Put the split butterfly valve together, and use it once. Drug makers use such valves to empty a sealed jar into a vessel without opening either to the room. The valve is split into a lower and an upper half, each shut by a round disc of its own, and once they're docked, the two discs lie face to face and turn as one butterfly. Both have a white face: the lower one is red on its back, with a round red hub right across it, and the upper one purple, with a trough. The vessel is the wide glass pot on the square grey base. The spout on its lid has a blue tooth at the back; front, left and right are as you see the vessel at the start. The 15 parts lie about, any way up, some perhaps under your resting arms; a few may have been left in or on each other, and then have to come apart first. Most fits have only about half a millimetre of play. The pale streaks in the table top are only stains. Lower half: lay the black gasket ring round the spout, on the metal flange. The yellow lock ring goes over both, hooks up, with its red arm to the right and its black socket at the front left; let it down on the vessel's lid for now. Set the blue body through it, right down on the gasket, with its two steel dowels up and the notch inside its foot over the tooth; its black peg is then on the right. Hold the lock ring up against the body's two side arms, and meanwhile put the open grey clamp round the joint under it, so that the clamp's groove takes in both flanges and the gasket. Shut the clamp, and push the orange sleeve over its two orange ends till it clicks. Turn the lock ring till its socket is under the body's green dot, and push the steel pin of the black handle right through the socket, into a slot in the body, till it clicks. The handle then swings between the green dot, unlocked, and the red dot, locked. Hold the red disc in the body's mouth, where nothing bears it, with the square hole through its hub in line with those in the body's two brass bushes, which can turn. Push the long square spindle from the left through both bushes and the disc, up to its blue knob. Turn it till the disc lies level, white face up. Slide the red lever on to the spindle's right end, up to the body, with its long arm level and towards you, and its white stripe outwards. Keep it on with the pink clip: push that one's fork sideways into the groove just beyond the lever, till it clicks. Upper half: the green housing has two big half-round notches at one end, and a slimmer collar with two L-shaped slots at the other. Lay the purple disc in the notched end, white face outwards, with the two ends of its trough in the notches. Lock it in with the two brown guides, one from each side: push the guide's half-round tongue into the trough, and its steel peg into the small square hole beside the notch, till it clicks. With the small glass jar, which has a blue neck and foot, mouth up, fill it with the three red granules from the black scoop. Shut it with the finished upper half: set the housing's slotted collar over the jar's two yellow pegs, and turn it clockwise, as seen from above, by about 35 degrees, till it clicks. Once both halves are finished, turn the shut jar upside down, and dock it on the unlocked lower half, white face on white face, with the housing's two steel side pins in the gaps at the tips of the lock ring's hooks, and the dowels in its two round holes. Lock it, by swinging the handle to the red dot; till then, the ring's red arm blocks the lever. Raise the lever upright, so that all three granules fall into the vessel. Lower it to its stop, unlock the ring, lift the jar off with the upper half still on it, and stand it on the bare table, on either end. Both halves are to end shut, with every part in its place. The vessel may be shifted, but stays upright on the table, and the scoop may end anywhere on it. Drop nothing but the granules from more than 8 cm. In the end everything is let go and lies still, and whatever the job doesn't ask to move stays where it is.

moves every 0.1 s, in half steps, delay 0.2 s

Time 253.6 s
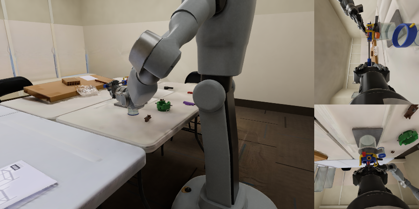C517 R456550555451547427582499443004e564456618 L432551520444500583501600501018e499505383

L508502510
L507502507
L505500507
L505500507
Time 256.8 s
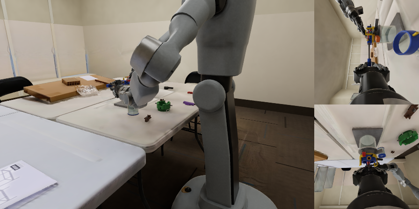C517 R456550555451547427582499443004e564456618 L435552525444500583501600501018e499508385

L507498507
L506498509
L508498510
L508498510
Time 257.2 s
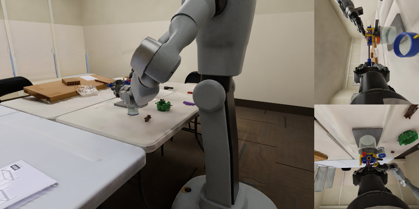C517 R456550555451547427582499443004e564456618 L435552526444500583501600501018e499509385

L507498507
L507498507
L507498507
L508498510
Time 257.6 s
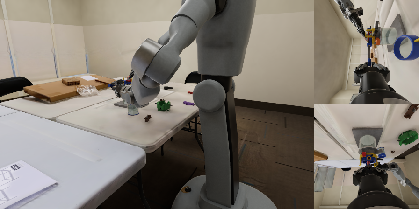C517 R456550555451547427582499443004e564456618 L436552527444500583501600501018e500510386

L508498510
L507498507
L507498507
L506498509
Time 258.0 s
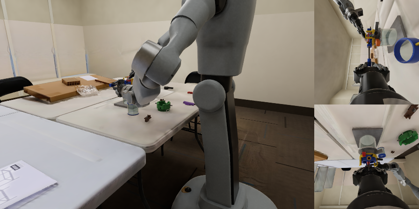C517 R456550555451547427582499443004e564456618 L437552529444500583501600501018e500511387

L506498509
L506498509
L507498507
L507498507
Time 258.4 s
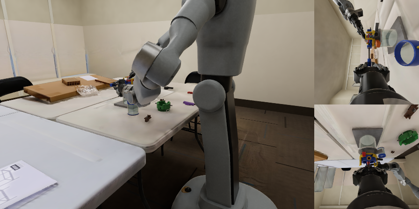C517 R456550555451547427582499443004e564456618 L438552530444500583501600501018e500512388

L507498507
L507498507
L506498509
L507498507
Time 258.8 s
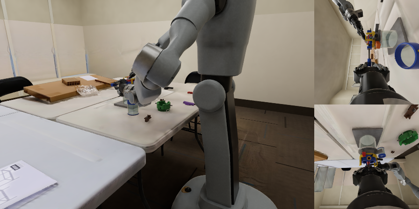C517 R456550555451547427582499443004e564456618 L439552531444500583501600501018e500513388

L507498507
L507498507
L506498509
L506498509
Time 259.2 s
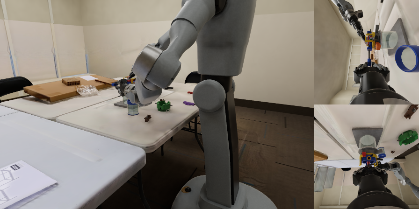C517 R456550555451547427582499443004e564456618 L440552533444500583501600501018e500513389

L505498507
L505498505
L505498505498502500490
L505498505
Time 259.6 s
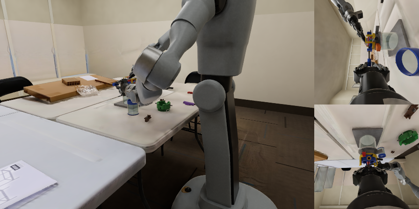C517 R456550555451547427582499443004e564456618 L441552534444500583501600501018e500514390

L505498505e512510500
L507500505e516514503
L507500505
L505498505
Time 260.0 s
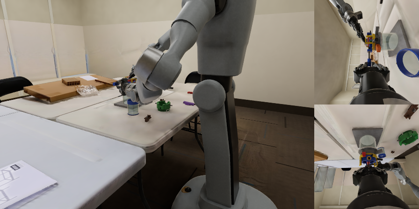C517 R456550555451547427582499443004e564456618 L441552535445500583501600500018e501515390

L505498505502498500490
L507498507
L507500507
L505500507
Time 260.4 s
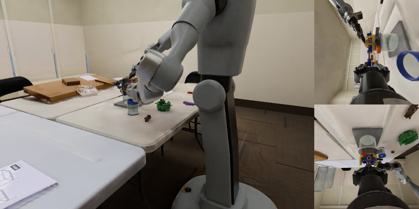C517 R456550555451547427582499443004e564456618 L442552536444500583501600500018e502516391

L507498507498500502490
L505498505
L505500505e512510502
L505500507502502498490e516512503
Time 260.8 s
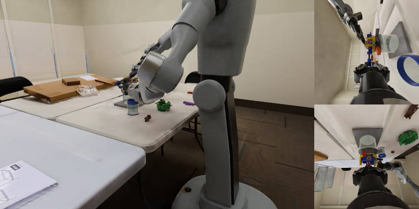C517 R456550555451547427582499443004e564456618 L443552538444500583500600500018e503518392

L507500507
L505498507502498498490
L505498505
L507498507498502500490
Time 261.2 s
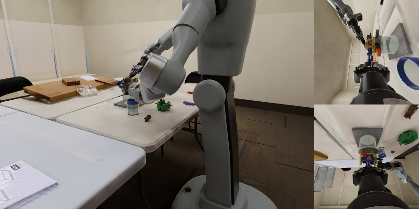C517 R456550555451547427582499443004e564456618 L444552539444500583501600500018e504519392

L507498507
L507498507
L507500507
L507498507e514512503
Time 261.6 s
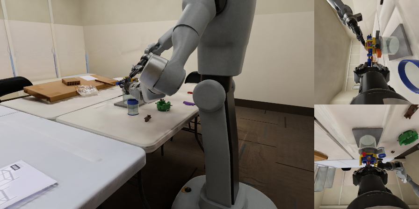C517 R456550555451547427582499443004e564456618 L445552540444501583501600500018e504520393

L507498507e516512503
L507500507
L507500507
L505498505
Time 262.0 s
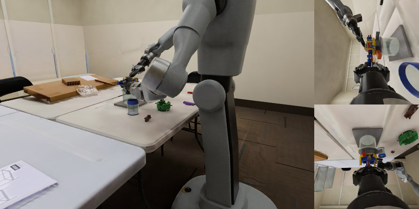C517 R456550555451547427582499443004e564456618 L446552542445501583501600499018e506522394

L505498505
L505498505
L506498503
L504498503e512508500
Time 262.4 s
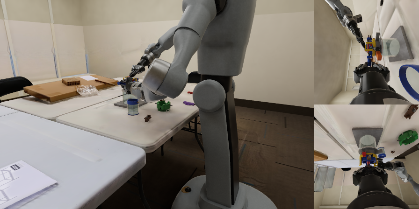C517 R456550555451547427582499443004e564456618 L446552542444501583501600499018e506523394

L504498503e512508500
hold
hold
hold
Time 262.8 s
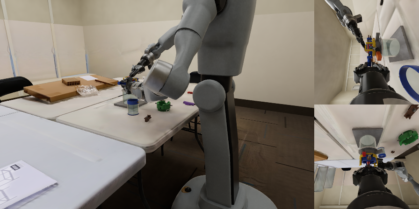C517 R456550555451547427582499443004e564456618 L446552543444501583501600499018e508523395

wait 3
R500500500500500500520
R500500500500500500520
R500500500500500500514
hold
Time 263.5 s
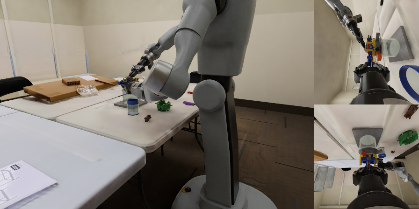C517 R456550555451547427582499443015e564456618 L446552543444501583501600499018e508523395

hold
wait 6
R507496507
R509490514
R510488520
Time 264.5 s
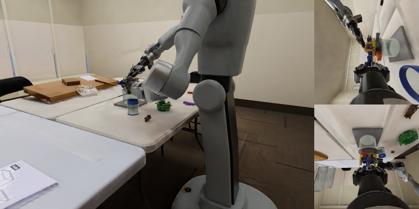C517 R456550555451547427583499444023e564456618 L446552543444501583501600499018e508523395

R509490518
R509492516
R509492514
R508492514
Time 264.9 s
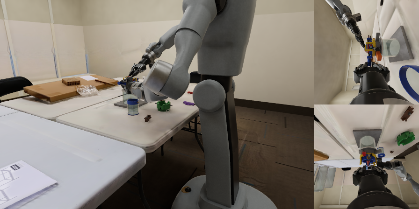C517 R458548558451547427583498444023e567454619 L446552543444501583501600499018e508524395

R506494513 Le514508501
R506494511 Le514508501
R506494511
R504494511
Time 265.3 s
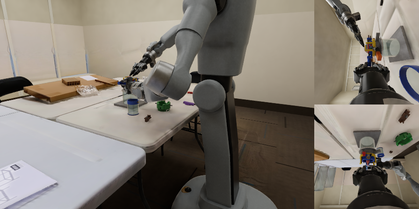C517 R460547560451547427583498444023e569454620 L447552543444501583501600499018e509524395

R504494509
R504494511
R506496511
R504496509
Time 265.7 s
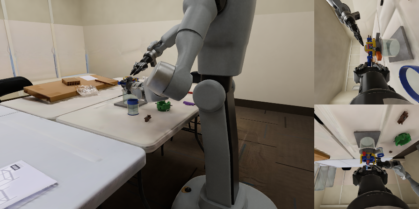C517 R461546562451547427583498444023e570453620 L447552543444501583501600499018e509524395

R504496509
R504494509
R503496507 L500500500495502493490e505498495
L500500498491502486490e500492490
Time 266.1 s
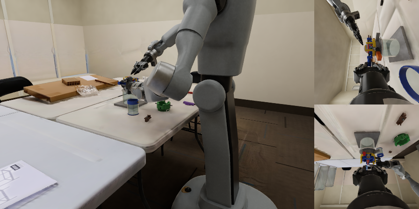C517 R462545563451547427583498444023e571452620 L447552543444501583501600499018e509524394

L500500498489500484490
L500500498489500484490
L498500498489500484490
L498500498489500484490
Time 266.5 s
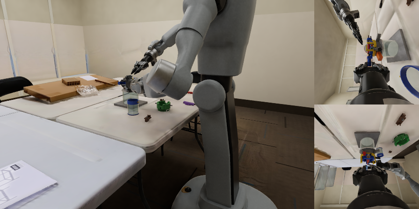C517 R462545563451547427583499444023e572452621 L447552543446512583511599493018e509523393

L498500498487498483490
L498500498487498483490
L498500500489500484490
L498500500489500484490e493502507
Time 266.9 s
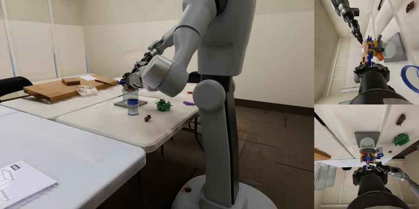C517 R462545564451547427582499443023e572452621 L447552543448525581523596485018e506521393

L498500498487500483490e494506511
L498500498487498481490
L498502498489498482490
L498502500489500484490
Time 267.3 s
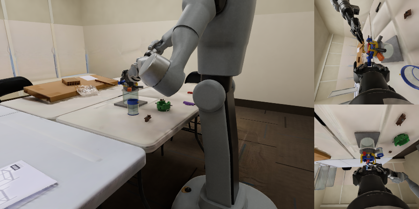C517 R462545564451547427582499443023e572452621 L447553543452539579534591476018e503520394

L496502499487500483490
L498502498487498481490
L498502498487498481490e489512526
L498502500487498481490e490516529
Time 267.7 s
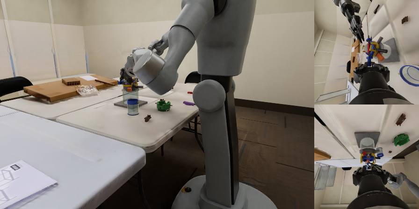C517 R462545564451547427582499443023e572452621 L447553543458551575545584469018e499520398

L496502499489498482490
L496504499489500482490
L496504499489500482490
L498504498487498481490e483510537
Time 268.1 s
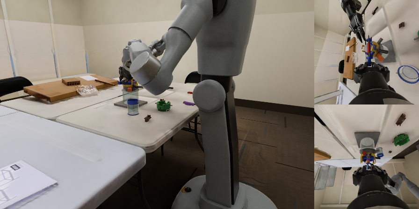C517 R462545564451547427582499443023e572452621 L447553543465562570555574462018e496522403

L498504498487498481490e486512542
L498504498487498481490
L498504498488498479490
L498504498488498479490
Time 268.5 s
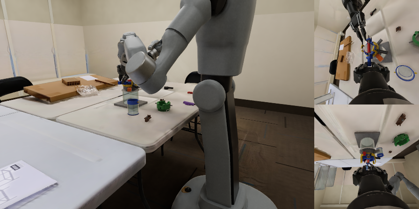C517 R462545564451547427582499443023e572452621 L447553543473572564563564456018e491523410

L498504498487498481490e476498538
L498504500487498481490e476494538
L498506498488498479490
L498506498487498481490
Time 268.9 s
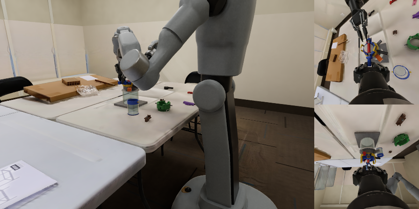C517 R462545564451547427582499443023e572452621 L447553543482580558571551451018e486521418

L498506498487498481490
L498506498488498479490
L498506498486496479490e457458520
L498506498486496479490e454450517
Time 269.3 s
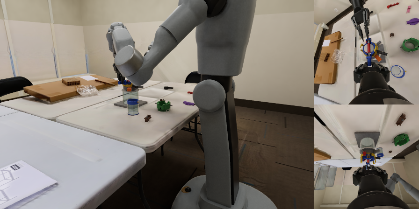C517 R462545564451547427582499443023e572452621 L447554543493586551576538447018e480518424

L499506496487498481490
L499506496487498481490
L498506498485498481490e465456524
L500506498486498479490e463448521
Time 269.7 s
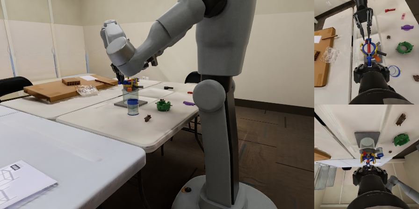C517 R462545564451547427582499443023e572452621 L447554543504590543580523445018e472510429

L499506496486496479490
L499506496485496481490
L499506496485496481490
L499506494485498481490
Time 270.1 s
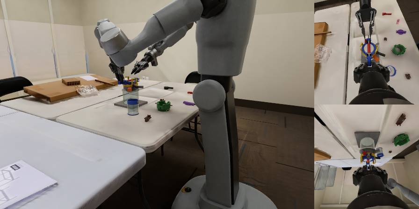C517 R462545564451547427582499443023e572452621 L448554543515592535582508443018e466502434

L499506496492498486490
L499506496497496495490
L501504496
L501504496
